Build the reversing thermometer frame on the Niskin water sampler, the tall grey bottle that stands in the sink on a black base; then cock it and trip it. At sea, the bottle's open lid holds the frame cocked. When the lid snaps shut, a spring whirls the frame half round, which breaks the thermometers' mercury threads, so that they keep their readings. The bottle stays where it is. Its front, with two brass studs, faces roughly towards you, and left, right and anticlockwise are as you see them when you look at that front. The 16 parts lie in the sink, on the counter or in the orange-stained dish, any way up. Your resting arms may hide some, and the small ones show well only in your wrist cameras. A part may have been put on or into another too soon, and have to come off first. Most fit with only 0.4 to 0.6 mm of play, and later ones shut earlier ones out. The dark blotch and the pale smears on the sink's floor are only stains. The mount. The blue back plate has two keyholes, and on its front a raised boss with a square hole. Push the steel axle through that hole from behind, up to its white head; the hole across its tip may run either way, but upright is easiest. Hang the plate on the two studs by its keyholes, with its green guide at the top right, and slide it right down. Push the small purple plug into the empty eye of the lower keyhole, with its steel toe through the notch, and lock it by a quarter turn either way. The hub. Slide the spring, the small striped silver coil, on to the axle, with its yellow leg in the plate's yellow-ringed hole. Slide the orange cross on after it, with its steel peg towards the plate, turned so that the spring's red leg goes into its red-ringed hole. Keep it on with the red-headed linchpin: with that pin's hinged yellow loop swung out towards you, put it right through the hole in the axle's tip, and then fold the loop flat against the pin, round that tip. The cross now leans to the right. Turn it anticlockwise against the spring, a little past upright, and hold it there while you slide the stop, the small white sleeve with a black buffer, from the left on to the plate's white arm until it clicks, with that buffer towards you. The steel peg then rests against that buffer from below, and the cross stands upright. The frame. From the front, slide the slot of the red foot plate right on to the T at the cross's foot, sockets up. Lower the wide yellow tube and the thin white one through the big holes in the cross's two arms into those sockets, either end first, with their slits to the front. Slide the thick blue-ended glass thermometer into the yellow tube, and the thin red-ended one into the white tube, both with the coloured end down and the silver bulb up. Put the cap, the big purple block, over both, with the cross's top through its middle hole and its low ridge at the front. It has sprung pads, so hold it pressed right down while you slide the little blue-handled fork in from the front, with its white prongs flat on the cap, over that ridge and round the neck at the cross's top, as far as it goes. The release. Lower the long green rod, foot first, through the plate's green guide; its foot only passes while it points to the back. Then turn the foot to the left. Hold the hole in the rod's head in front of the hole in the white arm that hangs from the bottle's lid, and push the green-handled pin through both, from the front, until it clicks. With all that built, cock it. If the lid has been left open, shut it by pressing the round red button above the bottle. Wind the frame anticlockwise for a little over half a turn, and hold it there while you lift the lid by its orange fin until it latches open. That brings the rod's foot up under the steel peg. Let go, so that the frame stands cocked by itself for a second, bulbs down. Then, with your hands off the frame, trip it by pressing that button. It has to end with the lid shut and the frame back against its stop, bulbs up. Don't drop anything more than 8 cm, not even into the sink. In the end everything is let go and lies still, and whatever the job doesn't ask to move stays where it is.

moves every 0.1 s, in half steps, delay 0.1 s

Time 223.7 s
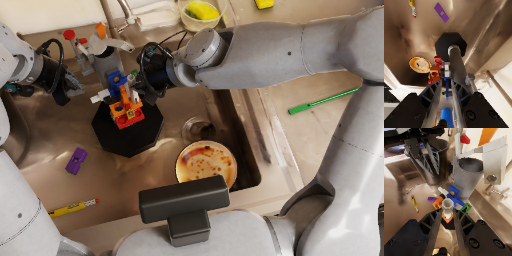C564 R465699374430568521528499596018e570612335 L438699373543587522454500589018e433597299

R500512500
R500512500
R500514502
R500514502
R502512500
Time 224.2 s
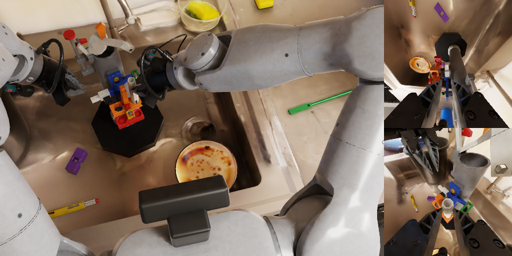C564 R465702374430568521528499596018e570613336 L438699373543587522454500589018e433597299

R502510500
R500512502
R500514500
R500512500
R500512500
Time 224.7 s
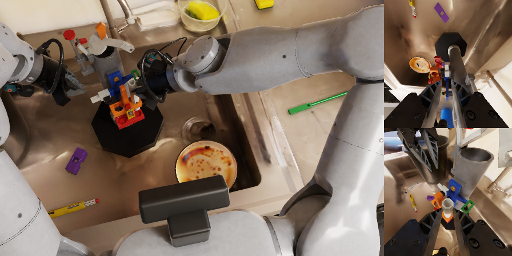C564 R465704374430568521528499596018e569614337 L438699373543587522454500589018e433597299

R500514502
R502514502
R502512502
R500512500
R500514500
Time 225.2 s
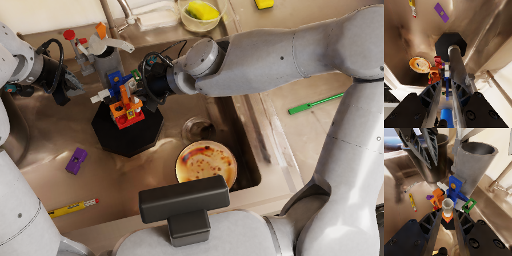C564 R465706374430568521528499596018e568616338 L438699373543587522454500589018e433597299

R500514500
R500512502
R500512502
R502512502
R502512502
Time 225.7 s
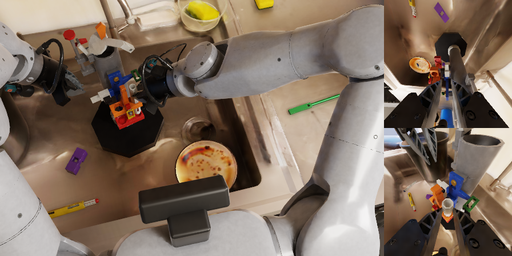C564 R464709375430568521528499596018e567617339 L438699373543587522454500589018e433597299

R500512502
R500512500
R500512500
R500510500
R502510502
